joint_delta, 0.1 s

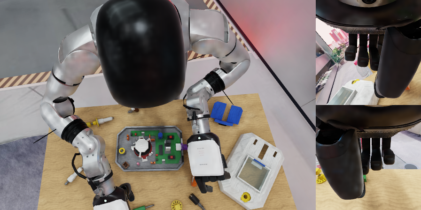R joints -64 -54 33 -10 -35 36 19, 344 -85 214, -7 30 -95, 98 18 -2, 41, tips 5 79 205, -10 174 199, -14 78 131, -32 80 122, -51 87 115. L joints -40 44 -47 -27 110 54 -39, 276 166 265, 15 12 -98, -94 33 -10, 65, tips -52 -75 189, -71 -194 183, -50 -79 119, -66 -79 108, -83 -84 96. Camera 295 -6 895, -39 5 -92, 13 99 0

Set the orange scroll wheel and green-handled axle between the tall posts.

R470517531519460526508497t500500500m500500500r500500500 L474447418620524585586509r500500500l500500500
